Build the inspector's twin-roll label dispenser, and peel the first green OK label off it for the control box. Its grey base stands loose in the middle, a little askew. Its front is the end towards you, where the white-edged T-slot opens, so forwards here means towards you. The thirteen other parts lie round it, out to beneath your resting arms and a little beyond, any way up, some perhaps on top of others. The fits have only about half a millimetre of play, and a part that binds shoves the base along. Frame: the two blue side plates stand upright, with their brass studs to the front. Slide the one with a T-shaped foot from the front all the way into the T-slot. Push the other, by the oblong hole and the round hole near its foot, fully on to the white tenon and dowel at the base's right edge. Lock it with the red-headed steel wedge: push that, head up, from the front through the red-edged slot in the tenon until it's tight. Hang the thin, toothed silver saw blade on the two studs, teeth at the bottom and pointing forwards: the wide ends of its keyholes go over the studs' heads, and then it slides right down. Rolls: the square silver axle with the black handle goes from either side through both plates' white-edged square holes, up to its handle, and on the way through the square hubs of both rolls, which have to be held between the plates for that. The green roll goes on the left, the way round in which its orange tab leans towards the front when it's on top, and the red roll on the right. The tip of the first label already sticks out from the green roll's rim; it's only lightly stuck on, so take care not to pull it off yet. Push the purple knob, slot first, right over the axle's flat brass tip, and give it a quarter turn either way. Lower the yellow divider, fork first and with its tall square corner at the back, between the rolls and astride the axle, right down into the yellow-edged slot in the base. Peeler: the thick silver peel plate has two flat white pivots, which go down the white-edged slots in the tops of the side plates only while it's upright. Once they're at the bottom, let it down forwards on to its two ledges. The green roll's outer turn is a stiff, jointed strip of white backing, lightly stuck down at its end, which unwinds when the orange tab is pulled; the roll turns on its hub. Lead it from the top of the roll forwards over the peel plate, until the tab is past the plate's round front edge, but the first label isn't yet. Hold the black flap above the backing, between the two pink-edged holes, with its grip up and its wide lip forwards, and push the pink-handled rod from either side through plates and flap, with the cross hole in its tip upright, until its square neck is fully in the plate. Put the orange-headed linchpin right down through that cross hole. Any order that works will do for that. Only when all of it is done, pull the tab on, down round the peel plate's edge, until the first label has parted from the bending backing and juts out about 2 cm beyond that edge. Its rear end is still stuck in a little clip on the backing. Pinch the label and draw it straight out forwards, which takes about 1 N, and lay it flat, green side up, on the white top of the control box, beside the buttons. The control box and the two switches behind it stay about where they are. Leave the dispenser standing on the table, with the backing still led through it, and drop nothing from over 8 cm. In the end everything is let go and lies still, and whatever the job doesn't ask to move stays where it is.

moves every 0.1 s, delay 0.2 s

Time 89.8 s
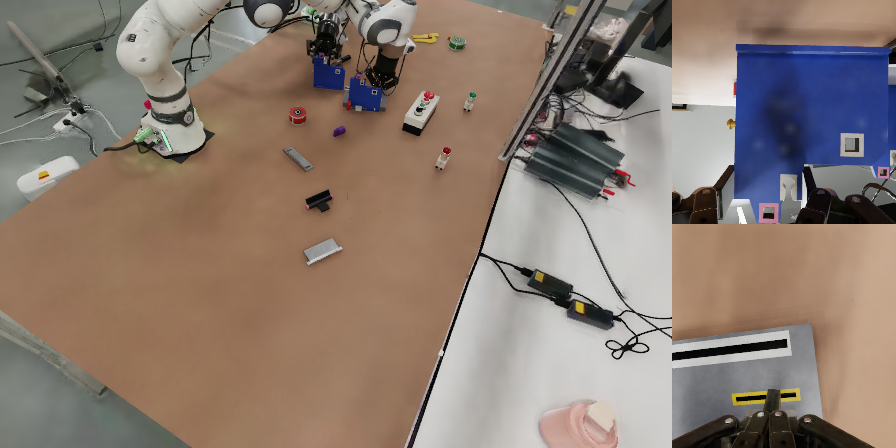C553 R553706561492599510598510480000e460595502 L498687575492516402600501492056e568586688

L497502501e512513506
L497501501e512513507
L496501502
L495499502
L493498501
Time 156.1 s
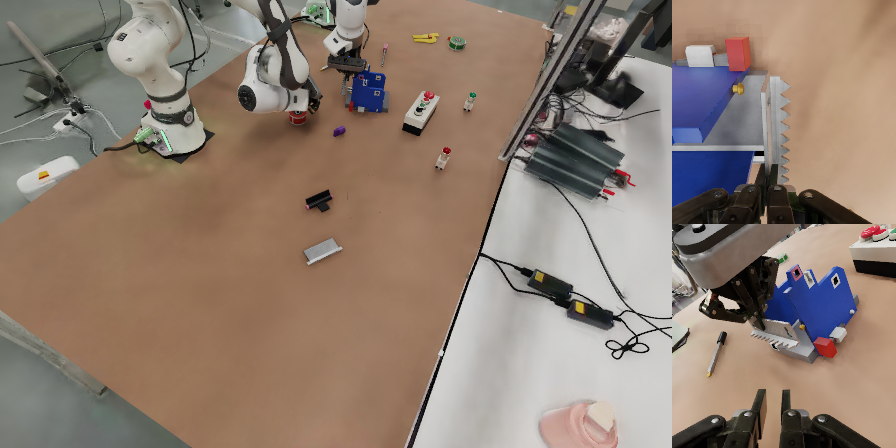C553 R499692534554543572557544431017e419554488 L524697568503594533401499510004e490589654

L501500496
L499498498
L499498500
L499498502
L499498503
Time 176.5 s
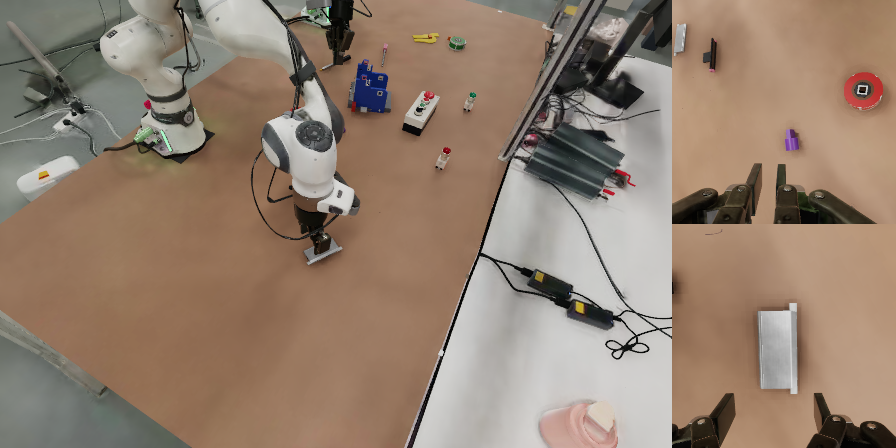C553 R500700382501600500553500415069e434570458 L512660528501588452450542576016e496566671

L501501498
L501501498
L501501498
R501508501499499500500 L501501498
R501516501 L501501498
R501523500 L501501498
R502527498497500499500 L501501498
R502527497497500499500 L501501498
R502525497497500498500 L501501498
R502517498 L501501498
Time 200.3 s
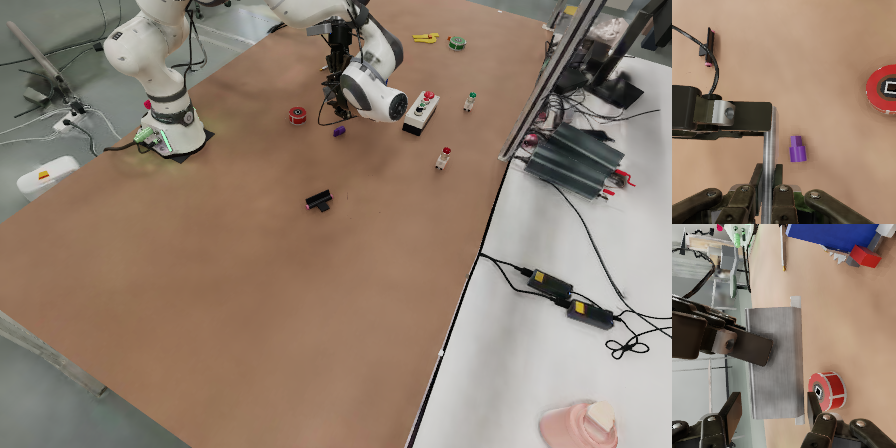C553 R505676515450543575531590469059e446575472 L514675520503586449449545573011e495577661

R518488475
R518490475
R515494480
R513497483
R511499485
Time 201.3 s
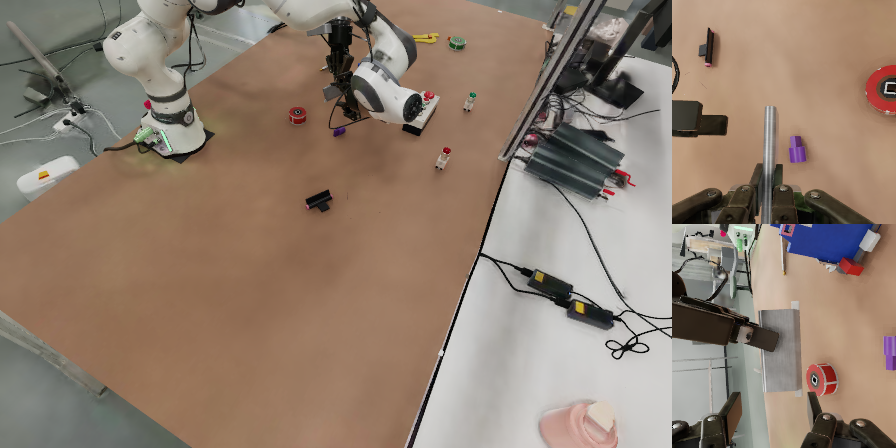C553 R512670505450544575531590468059e448579470 L514675520503586449449545573011e495577661

R507499489
R505500492
R504502494
R503502495
R503502495
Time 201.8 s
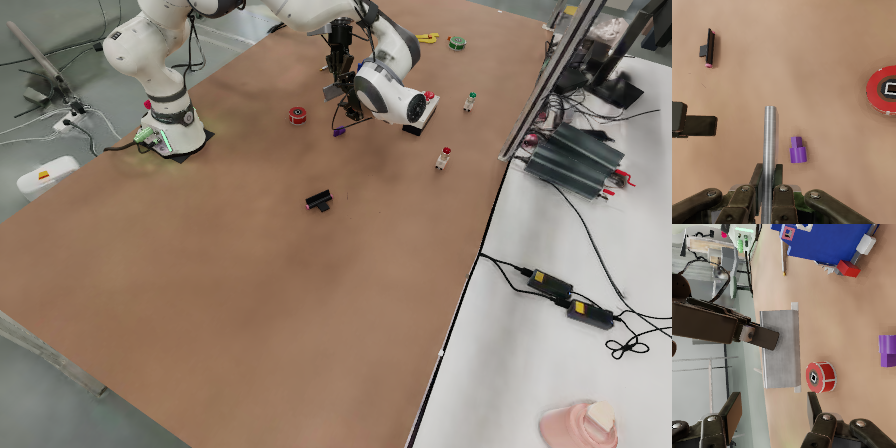C553 R513669503450544575531590468059e448580469 L514675520503586449449545573011e495577661

R503502495
R503502496
R502501497
hold
hold
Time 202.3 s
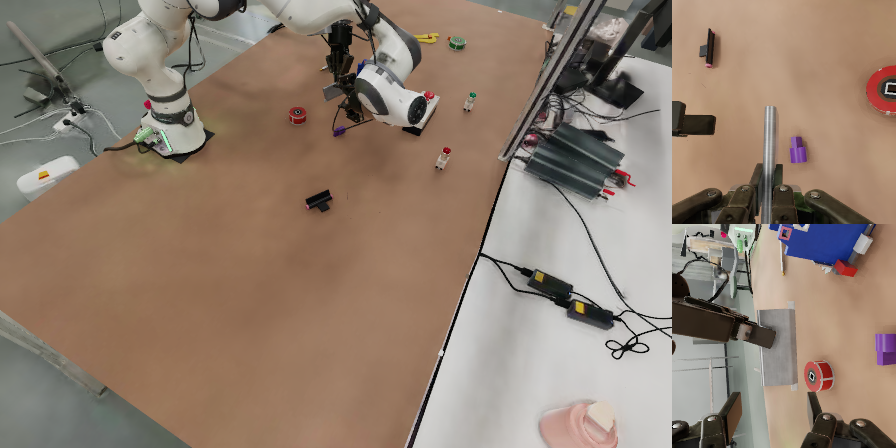C553 R514670501450544575531590468059e449581468 L514675520503586449449545573011e495577661

R500499502
R500499502
hold
hold
hold
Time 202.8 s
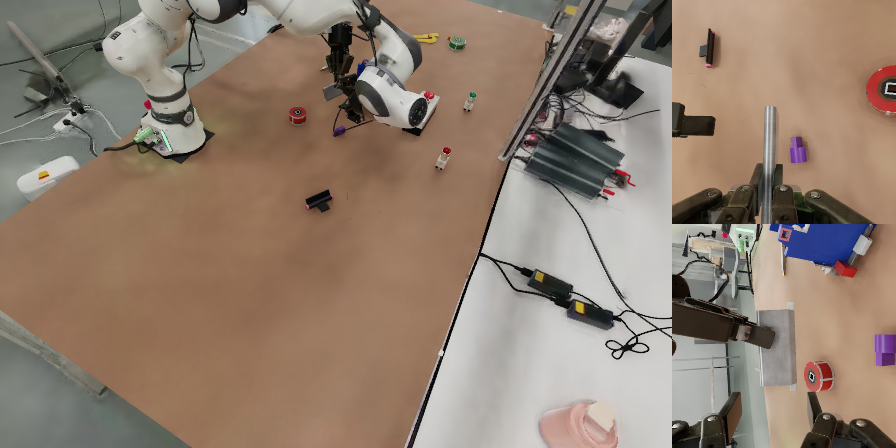C553 R514669502450543575531590469059e449581467 L514675520503586449449545573011e495577661

hold
R506495493 L499497509501496503490
R513490487499500499500 L499493518502493505490
R522489499497498496500 L497488531504488509490
R529491513495497494500 L496483544505484511490
R527495523495496494500 L495480548505485511490
R527500533494495493500 L494478554505484512490
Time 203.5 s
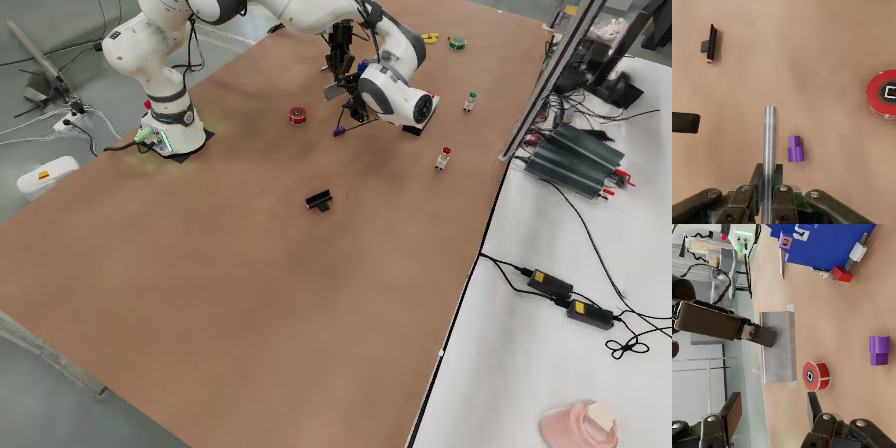C553 R519666500451546574533588467059e450582468 L514674522503587450442542569011e495575663

R528504539492495492500 L494479557506484512490
R527506539492496492500 L496481557506484512490
R528505540492496492500 L501483557506482513490
R528505540492496492500 L506484557506481514490
R525505533493496493500 L507487550506483512490
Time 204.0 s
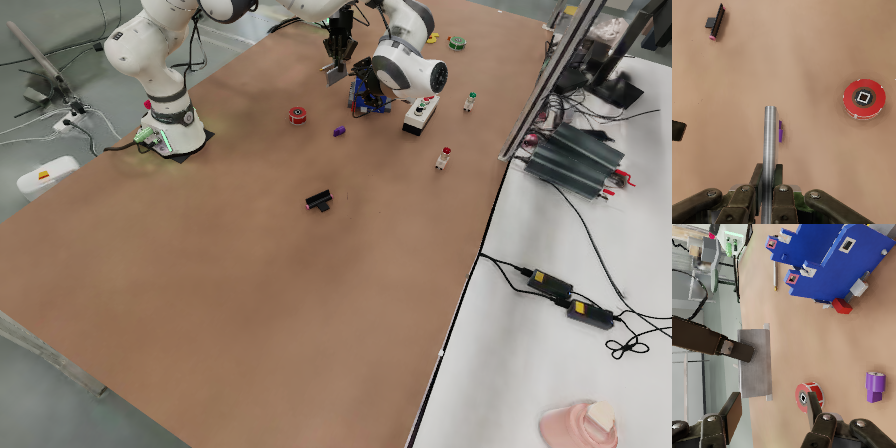C553 R527664514452556568543582463059e452583474 L514668535502589455425531559011e495566672

R525505532493496493500 L515489549506482512490
R526505533493496492500 L521491549507480513490
R522505525495497494500 L517494541506484511490e518481527
R521505525495497494500 L522496538506484511490e520484524
R521505524495497495500 L527497535505483511490
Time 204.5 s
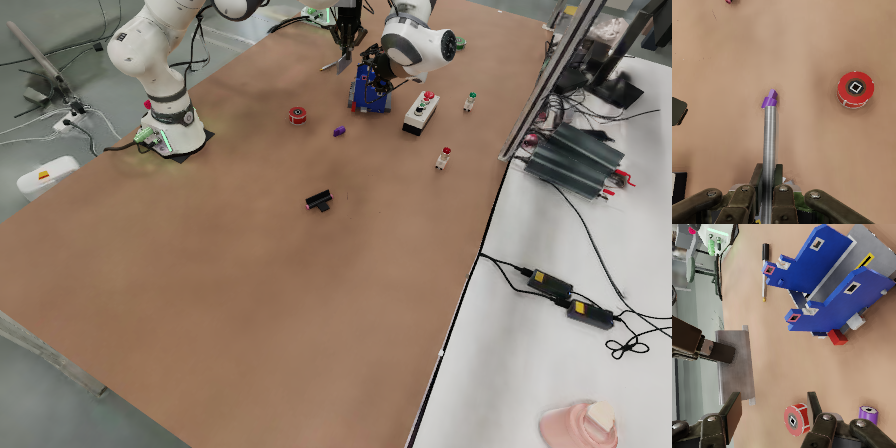C553 R535664526453565560552575459059e455585481 L522665548499592461411518542011e498560680

R518505520495498495500 L523498530504486510490
R518505521496498495500 L527498529505485510490
R517505521496498495500 L526499528505485511490
R515505517497498496500 L518498524504487509490
R513505515497499497500 L516497521503488509490
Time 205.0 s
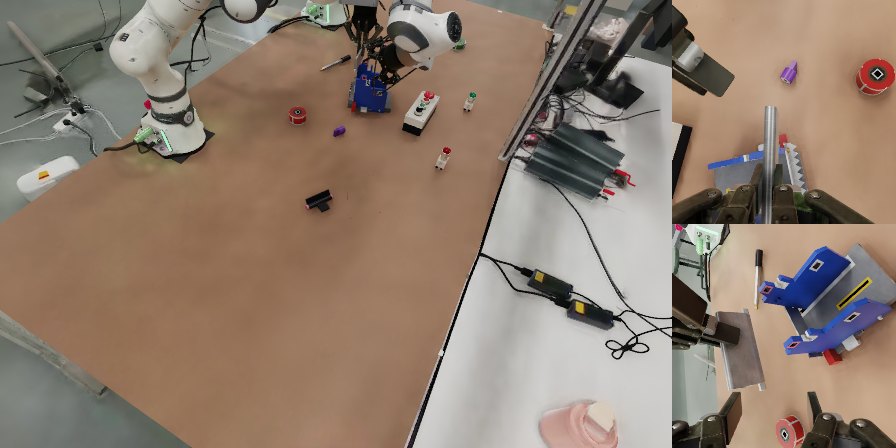C553 R539664533455569556556571458059e457587485 L534665555498594466404508527011e503558683

R512505513497499497500 L512497519503489509490
R511504512497499497500 L510497518502489509490
R509504509498499498500 L507499515502490509490
R507504508 L503501513501492508490
R505504506 L499502511501493508490
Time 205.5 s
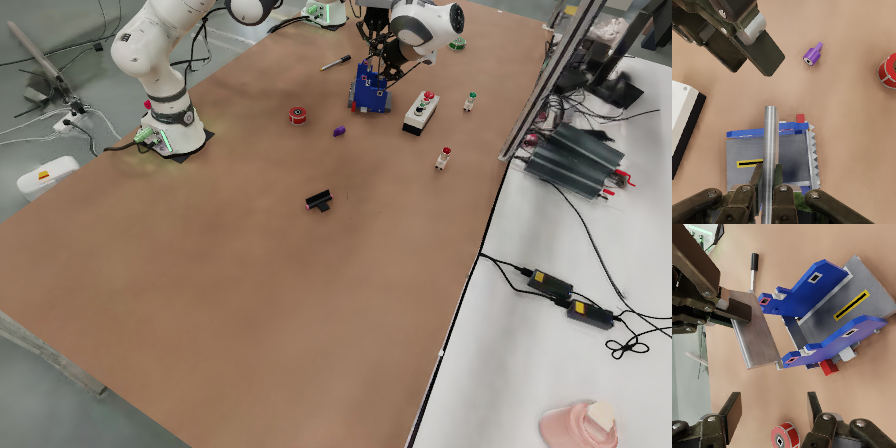C553 R542664537455572553559569457059e458589487 L543667560498595470401503516011e505558683

R504504505 L497503509500494507490
R503503505 L494506508500495506490
R503503505 L492508507500495505490
R502503504 L491510507500496505490
R502502503 L491510505500496505490
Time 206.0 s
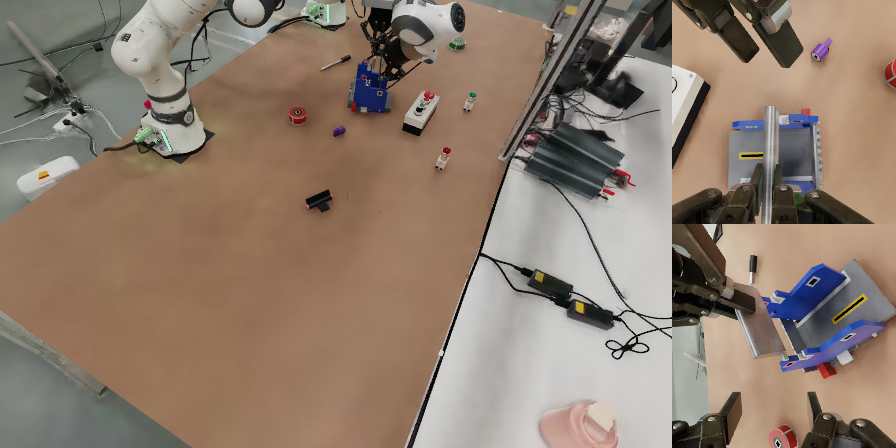C553 R543665537456572553559568457059e459591488 L545668562496595471401500513011e506558683

R502502501 L492508504499496504490
R501501499 L492506503499497504490
R501501498 L493505502499497504490
R500501498 L493504502499497503490
R500500499 L494504502499497503490
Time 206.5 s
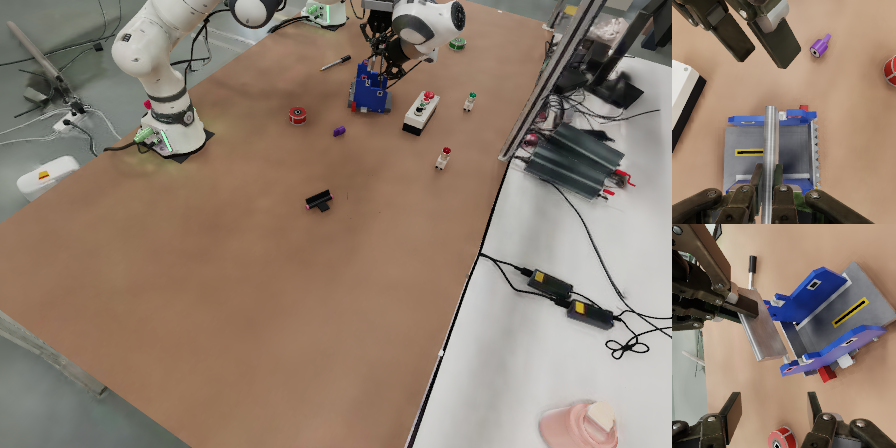C553 R543665538456572553559568457059e459591489 L544669562495596471401498512011e506558683

L495503502499498503490
L496502501
L498500500
hold
hold
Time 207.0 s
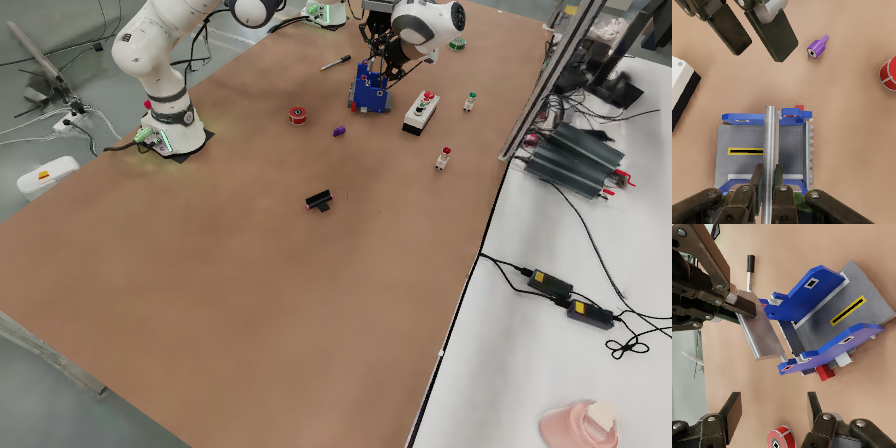C553 R543665538456573552559568456059e459591489 L543670563493595470400495509011e506558683

hold
hold
hold
hold
L500501501498500499490
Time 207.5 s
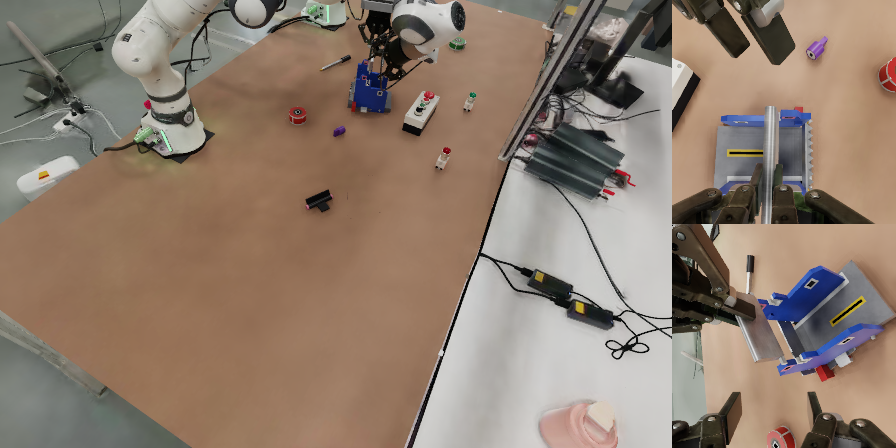C553 R543665538456573552559568456059e459591489 L543670562493595470401496509011e506558683

L500502501497500499490
L499503502496500499490
L497503502496500499490
L497502502496500499490
L495501502496500499490
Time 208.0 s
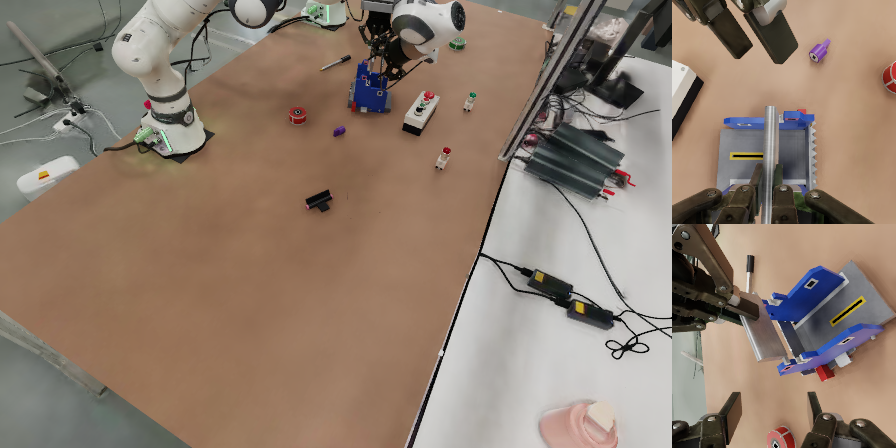C553 R543665538456573552559568456059e459591489 L544672562495594467400498509011e505558683

L495500502496500500490
L494500502496500500490
L495499502496500500490
L495498502496501500490
L494498503496501501490
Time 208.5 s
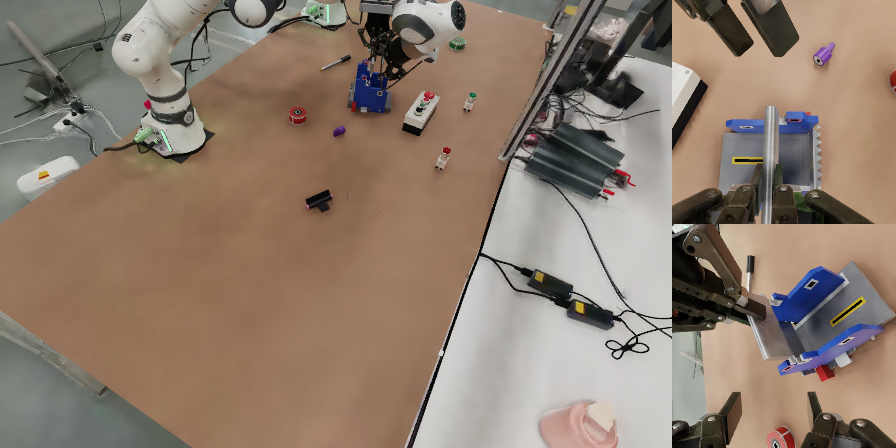C553 R544665538456573552559567456059e459591489 L544674562498592462400501508011e505558683

L494498503497501501490
L494499503
L495499502
L496499502
L496499502
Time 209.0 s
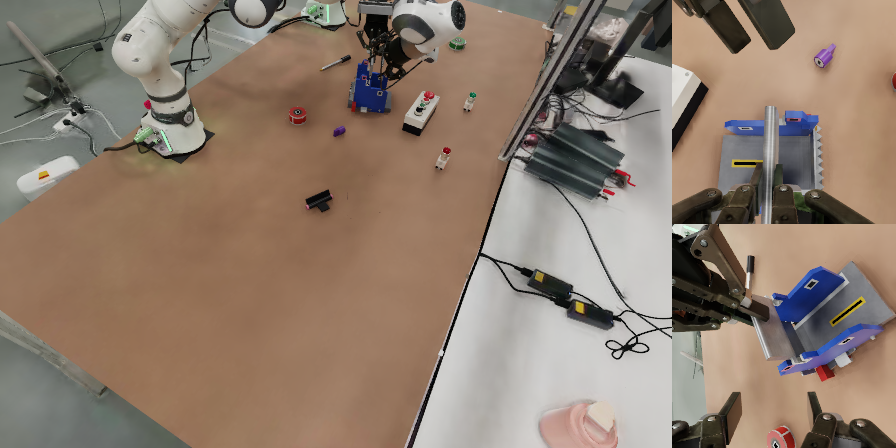C553 R544665538456573552559567456059e459591489 L543675562499592460400502509011e504558682

L497499501
L498499501
L498498500
L498498500
L498498500
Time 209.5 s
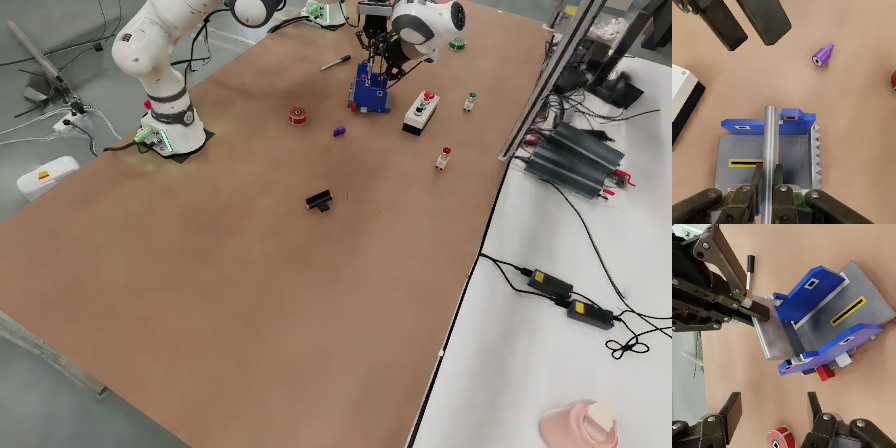C553 R543665538456573552559568456059e459591489 L543676563498591459400502509011e504558682

L498498500
L499497500
L499497500
L499496500
L498496500
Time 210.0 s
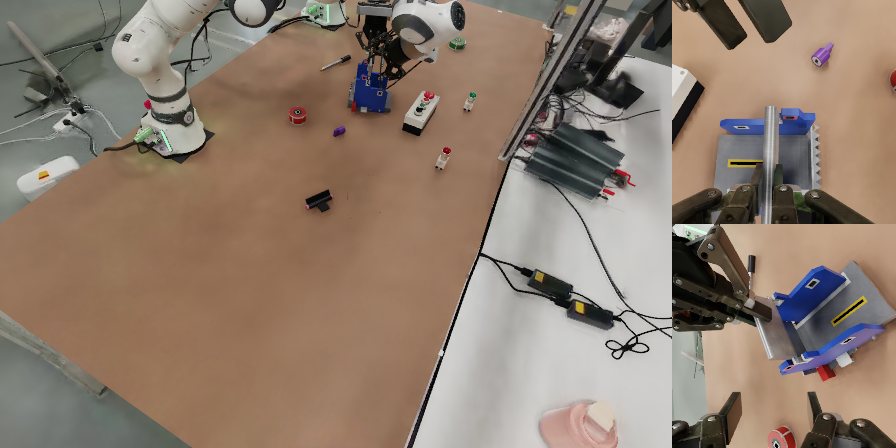C553 R543665538456573553559568457059e459591489 L543676562498591459400502509011e505558682

L498497501
L499498501
hold
L500501502
L500502502
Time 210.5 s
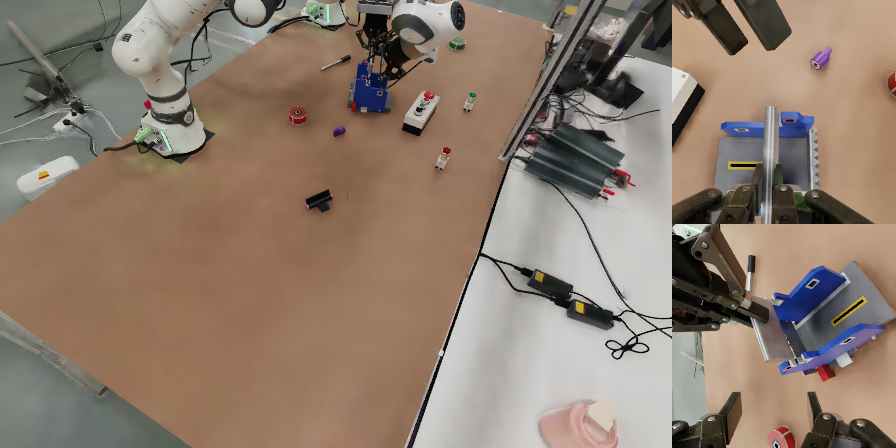C553 R543665538456573553559568456059e459591489 L542675562497591458400501509011e505557683

L500502502
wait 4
L500501500
L500502500
L499503500
L499504500
L499505500
L500506499
L500506499
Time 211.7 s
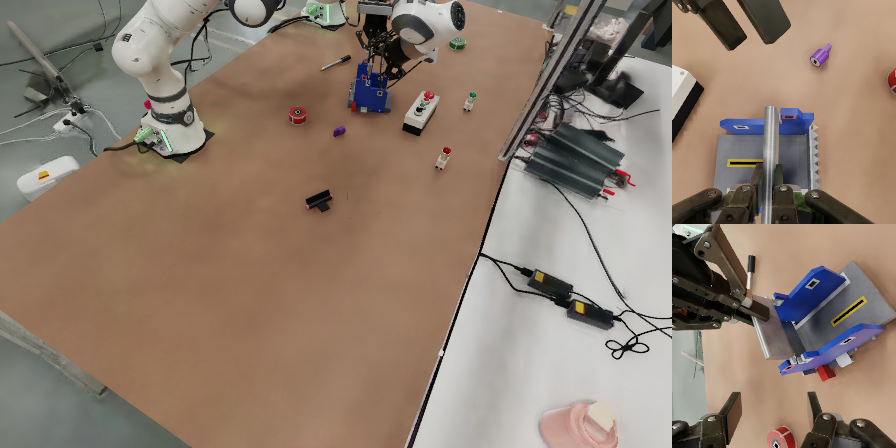C553 R543665538456573553559568456059e459591489 L542676563497591459400501509011e505557683

L501506500
L501505500
L501505500
L501504500
L501504499
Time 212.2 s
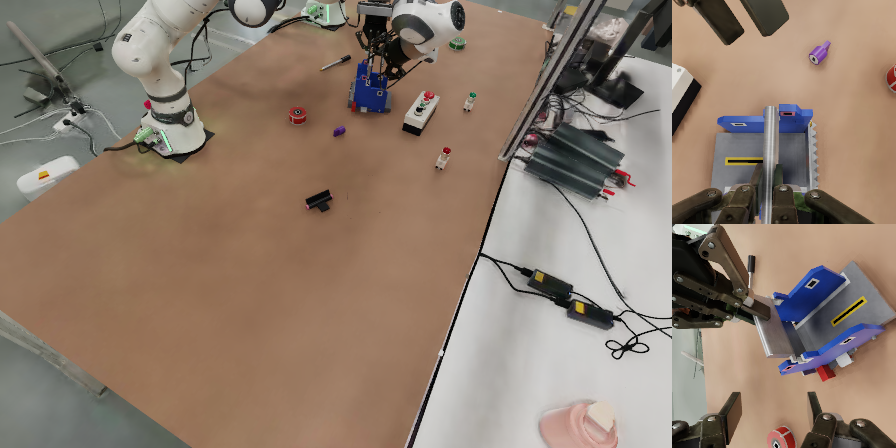C553 R543665538456573553559568456059e459591489 L542677564496591459400501510011e505557683

L501504499
L501504498500499499490
L501505498
L501505498501499498490
L501505498
L501506497
L501506497502499498490
L501506497
L501507497503499498490
L501507497503499498490
L501507497503499498490
L501507497503499498490
L502506497
L502506498
L502506499
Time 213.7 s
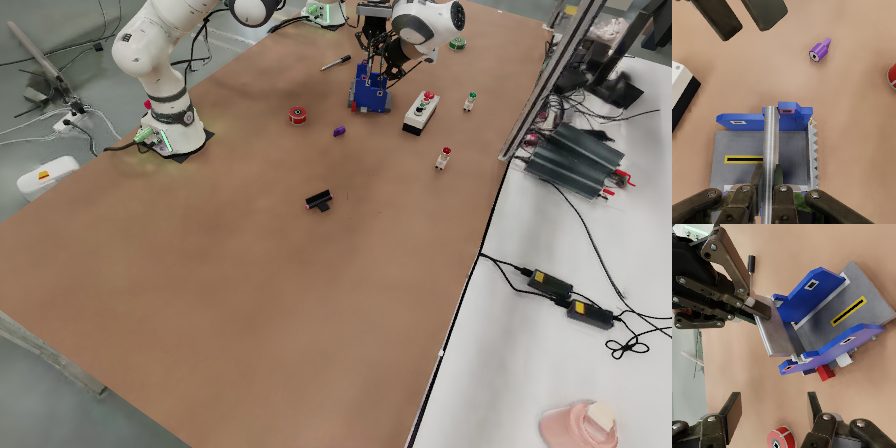C553 R543665538456573553559568456059e459591489 L542677564497592460400501509011e505558682

L502506499
L502505500
L502505501
L502504502
L502504502
